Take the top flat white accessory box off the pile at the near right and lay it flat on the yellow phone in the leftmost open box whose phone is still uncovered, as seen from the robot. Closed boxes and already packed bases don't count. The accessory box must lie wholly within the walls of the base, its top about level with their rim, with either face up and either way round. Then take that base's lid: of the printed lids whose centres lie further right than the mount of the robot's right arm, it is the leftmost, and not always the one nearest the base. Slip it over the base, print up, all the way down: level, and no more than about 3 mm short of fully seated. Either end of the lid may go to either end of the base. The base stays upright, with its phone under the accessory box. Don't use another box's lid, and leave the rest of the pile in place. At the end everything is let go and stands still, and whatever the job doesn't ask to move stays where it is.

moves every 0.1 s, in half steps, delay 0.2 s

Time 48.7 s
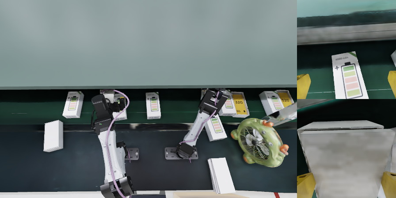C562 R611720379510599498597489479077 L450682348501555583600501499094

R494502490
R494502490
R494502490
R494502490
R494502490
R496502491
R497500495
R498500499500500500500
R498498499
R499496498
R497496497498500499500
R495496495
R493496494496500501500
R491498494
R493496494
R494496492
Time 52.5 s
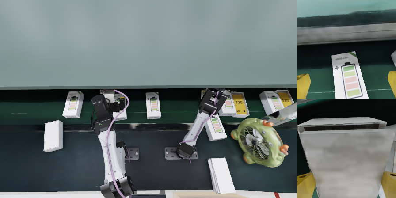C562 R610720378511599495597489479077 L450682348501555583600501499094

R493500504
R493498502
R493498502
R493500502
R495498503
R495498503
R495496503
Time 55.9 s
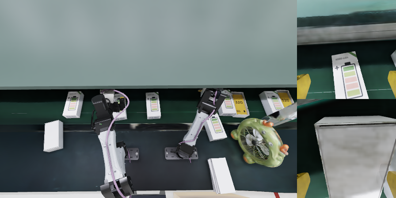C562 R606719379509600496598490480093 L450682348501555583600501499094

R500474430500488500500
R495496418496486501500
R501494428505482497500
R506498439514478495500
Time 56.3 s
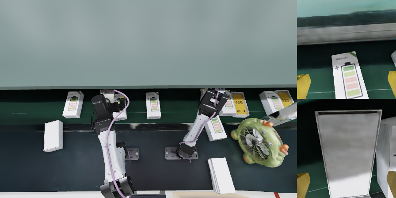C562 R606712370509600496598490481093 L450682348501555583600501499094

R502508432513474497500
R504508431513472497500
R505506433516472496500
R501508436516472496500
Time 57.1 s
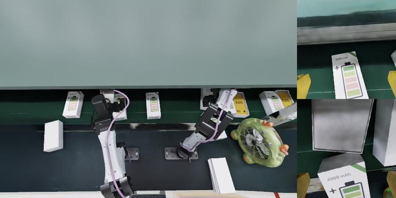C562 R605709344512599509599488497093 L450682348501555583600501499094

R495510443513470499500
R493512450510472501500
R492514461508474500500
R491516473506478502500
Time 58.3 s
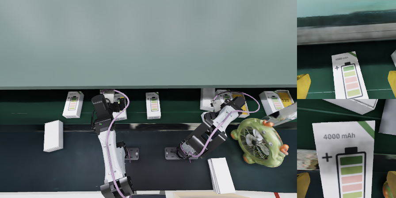C562 R605713326512597520598486513093 L450682348501555583600501499094

R494520498501494502500
R495514503501494502500
R495514503501494502500
R494514500501494502500
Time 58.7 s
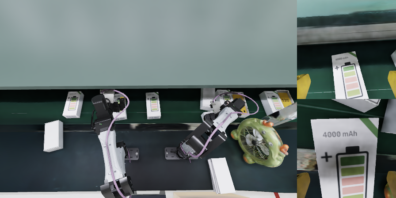C562 R604714325512597520598485514093 L450682348501555583600501499094

R494514500501496504500
R494512500
R496508501
R498508499
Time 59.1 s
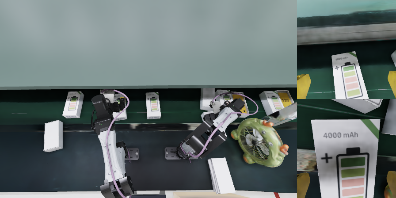C562 R604715326511597521598486516093 L450682348501555583600501499094

R499508498
R499506498
R499506498
hold
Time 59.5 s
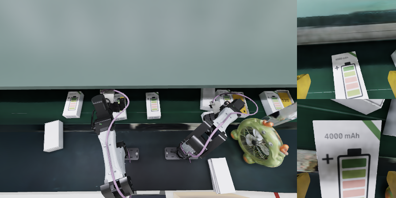C562 R604716326510597521598486516093 L450682348501555583600501499094

hold
hold
hold
hold
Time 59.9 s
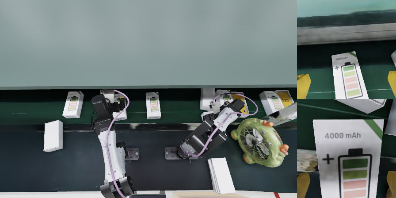C562 R604716326509597521598487516093 L450682348501555583600501499094

R501512498
R501526498500502500500
R501534498
R502532501
R509516505
R511504505503502495500
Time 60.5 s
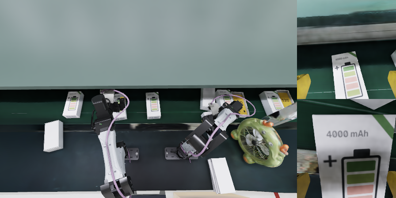C562 R603721324508598520598489516093 L450682348501555583600501499094

R515498506
R515496506
R517496505
R519496505
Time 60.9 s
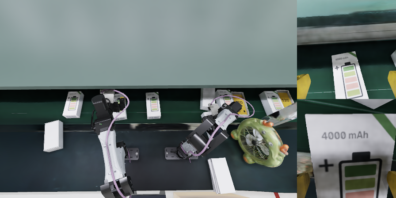C562 R604722325509597521598487515093 L450682348501555583600501499094

R521492508
R519492507
R515492506
R511492505
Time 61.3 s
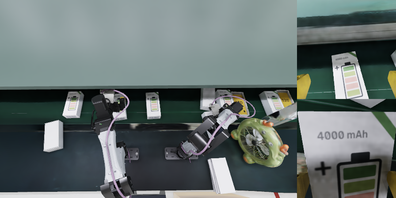C562 R606723325509597521598488515093 L450682348501555583600501499094

R509498505500500500500
R509504505499500502500
R507506504500500506500
R503508503499500512500
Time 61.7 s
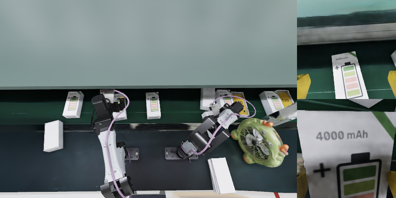C562 R606723325510597521598487515093 L450682348501555583600501499094

R495508503498498516500
R489508501497498520500
R485510500496498522500
R484512500496498522500
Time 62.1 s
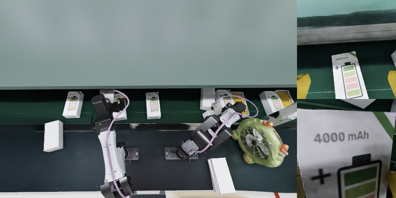C562 R608723326506598521599491514093 L450682348501555583600501499094

R482514499497498520500
R482514499496498515500
R482514499496498514500
R484514500497498512500
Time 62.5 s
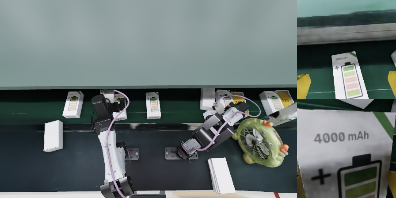C562 R609722326502598520599495514093 L450682348501555583600501499094

R484514498497498512500
R484514498497498512500
R482514497497498512500
R482514499497498510500
R484510500498498506500
R488506499500498500500
R488502497499498496500
R486500496500500492500
R488496497499500489500
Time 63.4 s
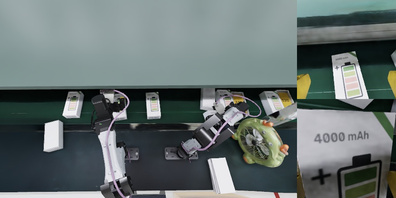C562 R609722326503598521599494514093 L450682348501555583600501499094

R488494497499500487500
R488492497499500489500
R488492497499502489500
R492492498498502491500
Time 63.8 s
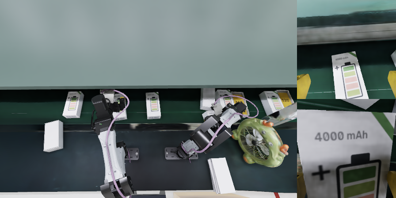C562 R607722325507597522598490516093 L450682348501555583600501499094

R494492498498504491500
R498490499500504492500
R496490499500504494500
R496490499
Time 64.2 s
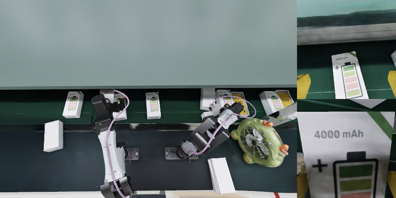C562 R605723325508597522598488516093 L450682348501555583600501499094

R498490501
R498490499
R498490499
R498490499
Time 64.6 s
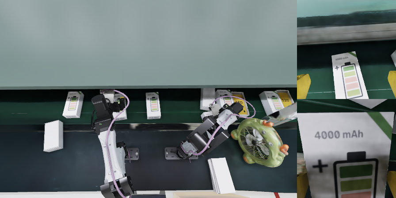C562 R605723325509597522598488515093 L450682348501555583600501499094

R498490499
R498492499
R499496498
hold
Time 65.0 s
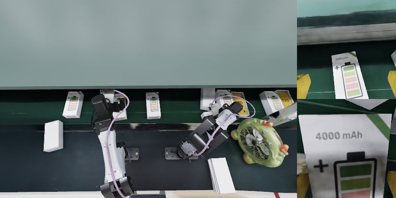C562 R605721325511597522598486515093 L450682348501555583600501499094

hold
hold
hold
hold
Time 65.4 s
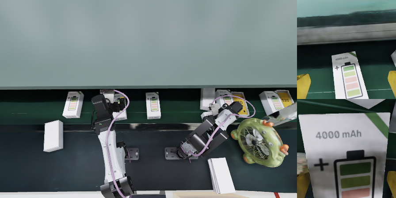C562 R605721325511597521598486514093 L450682348501555583600501499094

hold
R501500502500496500500
R503500505
R505500505
R507500506
R509500506
R509500506
R509500506
R509500506
R509500506
R509498506
R509494505
R507494504
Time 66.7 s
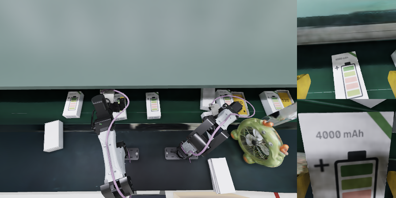C562 R605722325510597520598487515093 L450682348501555583600501499094

R504498501
hold
hold
R500504500
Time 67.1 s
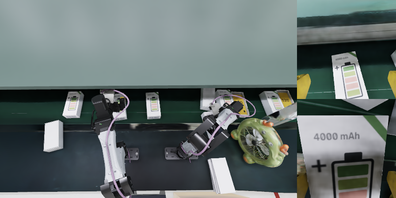C562 R606722326511597521598486516093 L450682348501555583600501499094

R499508502
R499512502501500502500
R499514502501500504500
R498514499500500508500
R498512499499500512500
R500506500498500514500
R498502499500500516500
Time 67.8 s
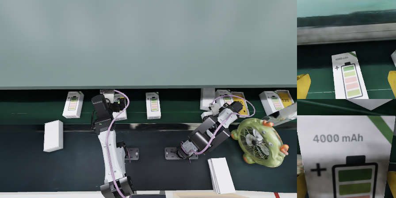C562 R606724326507598520598489517093 L450682348501555583600501499094

R494500498500500516500
R492500498497500518500
R492500498498500514500
R492500498499500510500
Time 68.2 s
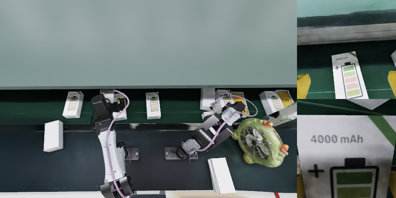C562 R607724326501598520599496516093 L450682348501555583600501499094

R491500495500500506500
R491500495
R493500496
R493500496
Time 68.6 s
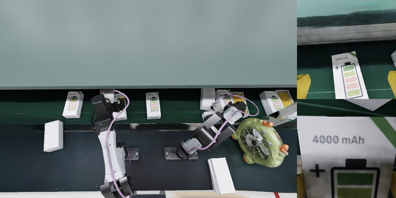C562 R606724327498598520599498517093 L450682348501555583600501499094

R493500496
R495500497
R495500497
R495500497
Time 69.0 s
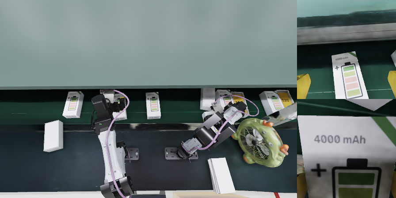C562 R606724326497598520599499517093 L450682348501555583600501499094

R495500497
hold
hold
hold
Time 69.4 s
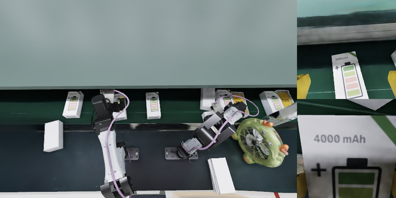C562 R606724326497598520599500517093 L450682348501555583600501499094

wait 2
R500500500500500500491
R500500500500500500491
R500500500500500500482
R500500500500500500491
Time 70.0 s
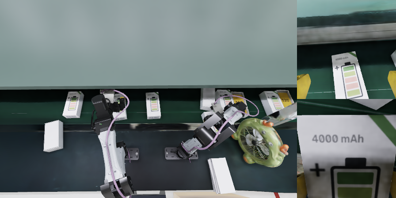C562 R606724326496598519599500517091 L450682348501555583600501499094

R500500500500500500491
R500474500500500500491
R500450500
R501418502503504495490
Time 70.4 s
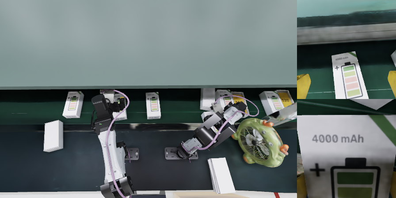C562 R605724326496598519599501517090 L450682348501555583600501499094

R509394506511506489490
R506398510514510487490
R503410511513512489490
R500444531508510494490
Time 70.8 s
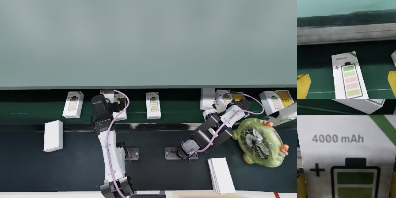C562 R606711326500597523599496516090 L450682348501555583600501499094

R499468551505508497490
R500486577503516497490
R502496594502524494490
R510500577502526492490
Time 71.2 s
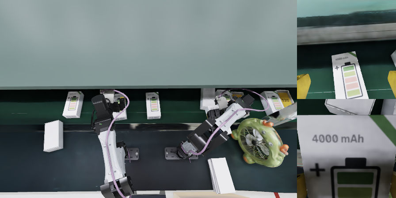C562 R603704331502597525599495513090 L450682348501555583600501499094

R520498580503532488490
R527494586504538486490
R528494580504534485490
R524496589504534485490
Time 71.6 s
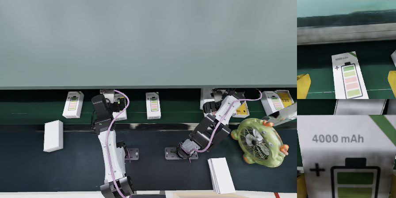C562 R601705341503597523600496504090 L450682348501555583600501499094

R524496587504536485490
R526494581504532485490
R525494577506528485490
R524494566506526485490
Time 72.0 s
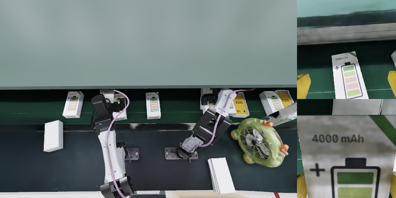C562 R601706353509597521599493493090 L450682348501555583600501499094

R524494566506524485490
R521494561506520487490
R520494549507516489490
R520496543507514489490
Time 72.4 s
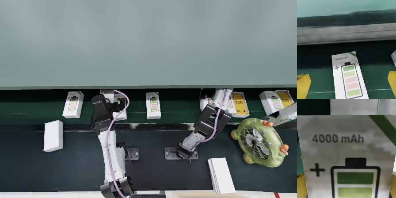C562 R601706360513597520598490485090 L450682348501555583600501499094

R519496538505510489490
R518496542507508489490
R515496543506506491490
R516496542506506491490
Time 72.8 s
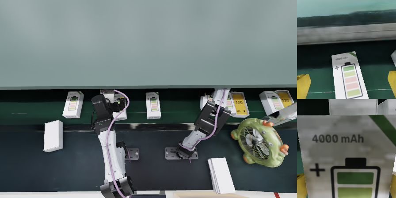C562 R601706363514597520598490481090 L450682348501555583600501499094

R515496543505506491490
R515498537505504491490
R513498530505504491490
R515498523505504491490
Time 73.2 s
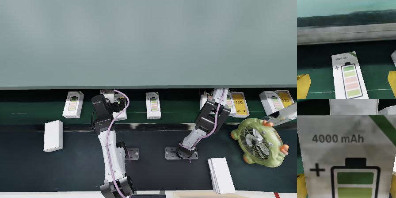C562 R601706367514597520598490481090 L450682348501555583600501499094

R515496523505504491490
R515496523505504491490
R515496523505504491490
R513496520504504493490
R510496517504504493490
